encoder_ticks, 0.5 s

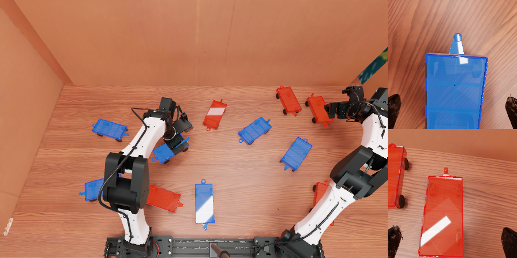R joints -35 141 130 -39 -27 -34, 547 -555 134, 73 4 -69, 11 -99 5, 97. L joints -10 112 84 -52 9 43, 402 152 84, 15 -18 -97, -80 -60 -2, 97. Camera 17 54 890, 48 2 -88, 1 -100 -2
1647,3657,3522,1609,1740,1661,97,1930,3324,3007,1461,2146,2533,97

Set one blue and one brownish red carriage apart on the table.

1658,3704,3514,1633,1757,1679,97,1930,3344,2997,1479,2164,2548,97
